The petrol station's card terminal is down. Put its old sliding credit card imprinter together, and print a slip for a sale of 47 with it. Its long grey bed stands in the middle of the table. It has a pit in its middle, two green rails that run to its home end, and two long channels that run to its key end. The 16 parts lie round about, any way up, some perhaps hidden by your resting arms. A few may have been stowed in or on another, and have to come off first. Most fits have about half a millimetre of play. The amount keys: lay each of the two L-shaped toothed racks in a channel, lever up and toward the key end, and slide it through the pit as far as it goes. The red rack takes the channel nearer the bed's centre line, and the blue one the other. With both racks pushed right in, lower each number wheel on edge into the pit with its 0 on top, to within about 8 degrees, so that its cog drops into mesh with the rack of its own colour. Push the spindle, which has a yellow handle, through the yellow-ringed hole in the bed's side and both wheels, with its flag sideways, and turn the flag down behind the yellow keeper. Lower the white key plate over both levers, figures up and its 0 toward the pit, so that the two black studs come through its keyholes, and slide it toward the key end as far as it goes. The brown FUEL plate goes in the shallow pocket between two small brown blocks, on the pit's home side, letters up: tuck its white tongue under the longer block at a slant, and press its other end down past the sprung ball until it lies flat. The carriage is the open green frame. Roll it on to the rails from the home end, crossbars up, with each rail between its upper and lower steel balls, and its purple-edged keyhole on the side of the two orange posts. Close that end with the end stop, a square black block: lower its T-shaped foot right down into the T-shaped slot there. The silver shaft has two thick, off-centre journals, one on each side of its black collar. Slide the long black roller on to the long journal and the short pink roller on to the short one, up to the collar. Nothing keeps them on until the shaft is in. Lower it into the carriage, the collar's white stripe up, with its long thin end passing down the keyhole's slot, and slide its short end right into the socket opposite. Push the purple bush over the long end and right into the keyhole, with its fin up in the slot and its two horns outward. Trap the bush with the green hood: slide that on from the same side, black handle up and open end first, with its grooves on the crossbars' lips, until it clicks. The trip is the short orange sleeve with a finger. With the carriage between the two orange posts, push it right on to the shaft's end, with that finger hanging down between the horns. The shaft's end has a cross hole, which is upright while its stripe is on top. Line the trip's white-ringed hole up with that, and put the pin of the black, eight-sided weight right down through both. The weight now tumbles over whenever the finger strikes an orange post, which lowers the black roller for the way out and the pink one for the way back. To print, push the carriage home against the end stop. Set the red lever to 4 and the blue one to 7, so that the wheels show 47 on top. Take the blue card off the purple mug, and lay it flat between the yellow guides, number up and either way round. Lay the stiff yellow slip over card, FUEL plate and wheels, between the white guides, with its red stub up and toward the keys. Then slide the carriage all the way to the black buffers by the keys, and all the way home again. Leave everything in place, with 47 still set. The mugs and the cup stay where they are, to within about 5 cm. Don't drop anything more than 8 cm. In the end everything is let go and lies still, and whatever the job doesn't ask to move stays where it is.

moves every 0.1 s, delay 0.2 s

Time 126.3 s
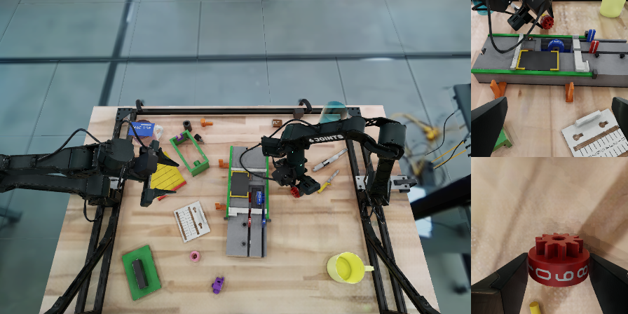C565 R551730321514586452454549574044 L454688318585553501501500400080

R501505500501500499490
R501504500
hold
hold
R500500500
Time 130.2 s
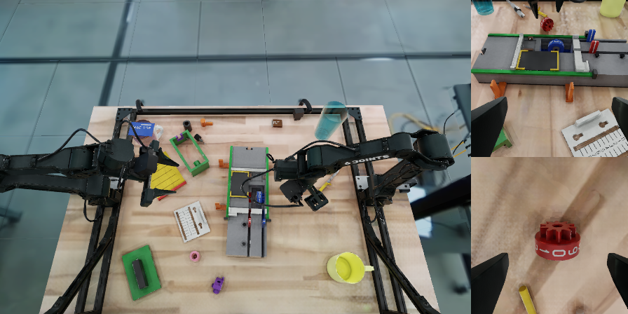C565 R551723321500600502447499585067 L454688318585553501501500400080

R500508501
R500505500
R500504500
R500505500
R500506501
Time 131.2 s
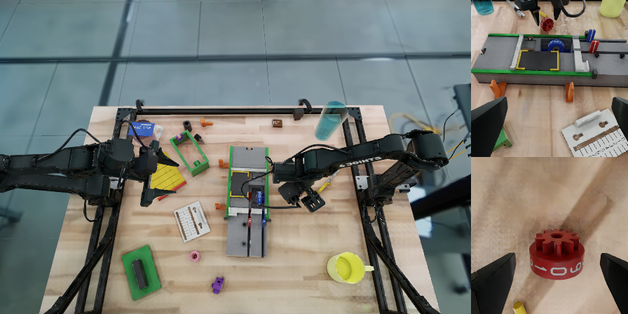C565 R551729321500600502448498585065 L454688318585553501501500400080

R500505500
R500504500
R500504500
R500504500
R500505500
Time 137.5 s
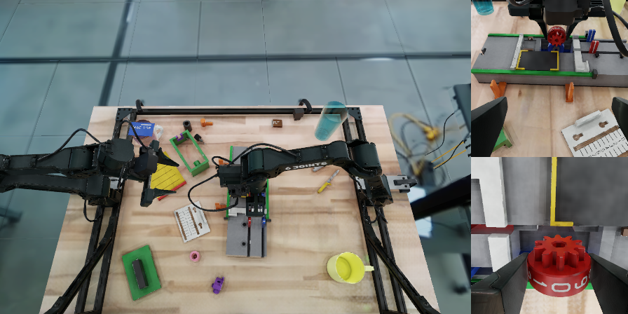C565 R513717315500600500503500600044 L454688318585553501501500400080

R499504500
R499504500
R500503500
hold
hold
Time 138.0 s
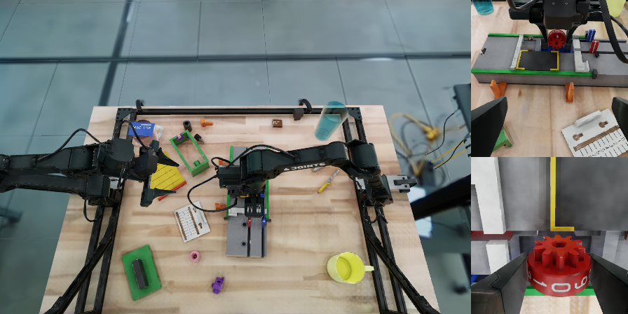C565 R512719315500600500505500600044 L454688318585553501501500400080

hold
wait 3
R500502500
R500503500
R500504500
R500504501
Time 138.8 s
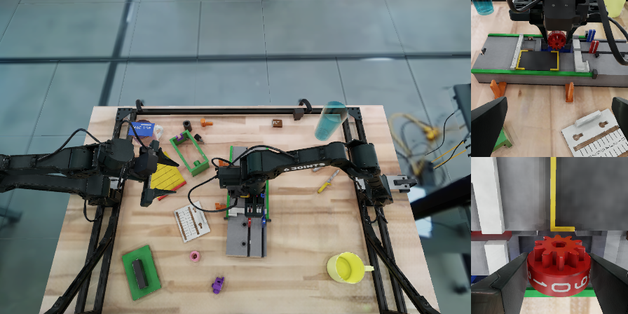C565 R513720315500600500505500600044 L454688318585553501501500400080

R500504500
R500504500
R500504501
R499504501
R500504501
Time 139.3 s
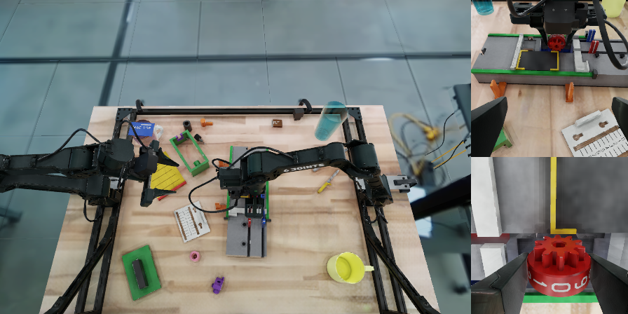C565 R513722315500600500505500600044 L454688318585553501501500400080

R500505500
R500503500
R500504500
R500504501
R500505500
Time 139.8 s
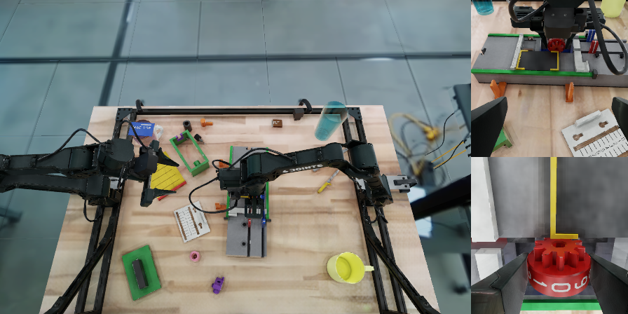C565 R513724315500600500505500600044 L454688318585553501501500400080

R500504500
R500504500
R500504500
R500504500
R500503500
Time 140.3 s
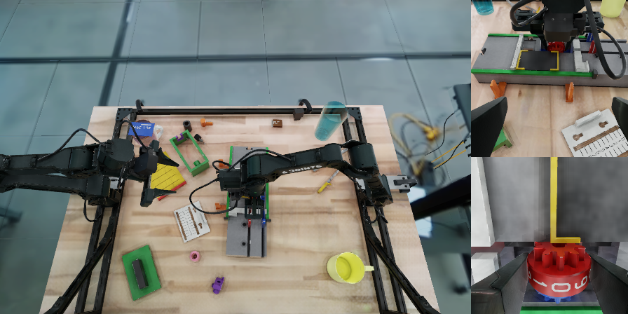C565 R513726315500600500505500600044 L454688318585553501501500400080

R500504500
R500504500
R500504500
R500504500
R500505500
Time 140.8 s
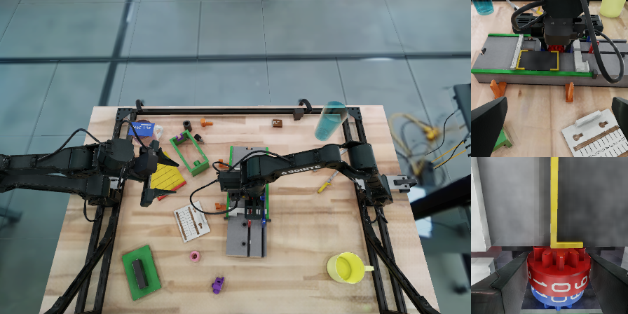C565 R513727315500600500505500600044 L454688318585553501501500400080

R500505500
R500505500
R500500500
R500500500
hold
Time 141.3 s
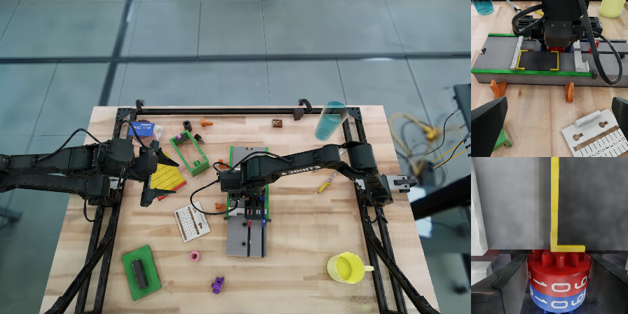C565 R513728315499600500504500600044 L454688318585553501501500400080

hold
hold
R501502500499500496490
R502502500499501491490
R501501500499501494490
R501501500
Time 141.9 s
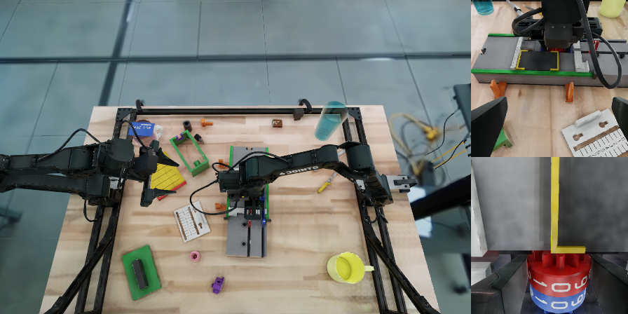C565 R513728315505600499504500600044 L454688318585553501501500400080

hold
hold
R500501500
hold
hold
hold
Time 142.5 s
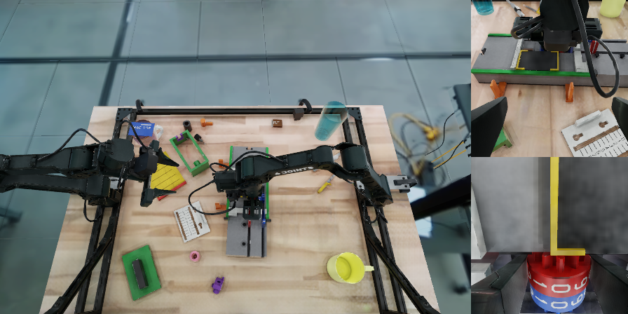C565 R513729315506600499505500600044 L454688318585553501501500400080

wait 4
R500502500
R500504500
R500503500
R500500500
hold
R499499500
R500499500
R500498500
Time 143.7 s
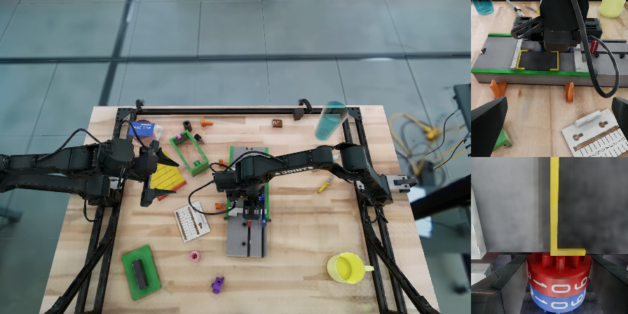C565 R513729315506600499505500600044 L454688318585553501501500400080

R500498501
R500498500
R498499501501501504490
R498500501501501506490
R499499500501501504490
R499499500
hold
